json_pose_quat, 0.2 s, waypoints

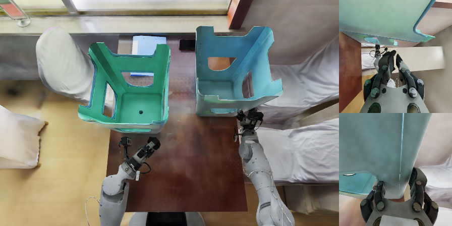R 675 -430 194, 100 -1 0, -1 -99 -12, 67. L 455 46 356, 73 -67 12, -5 12 99, 0. Camera 303 -13 1205, 31 0 -95, 0 -100 0
{"right": {"position": [0.675, -0.430, 0.194], "rotation": [0.039, -0.705, 0.046, -0.706], "gripper": 0.067}, "left": {"position": [0.455, 0.046, 0.356], "rotation": [0.694, 0.600, 0.283, 0.282], "gripper": 0.000}}

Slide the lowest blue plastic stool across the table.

{"right": {"rotation": [0.040, -0.705, 0.046, -0.706], "gripper": 0.060}, "left": {"rotation": [0.694, 0.600, 0.283, 0.281]}}
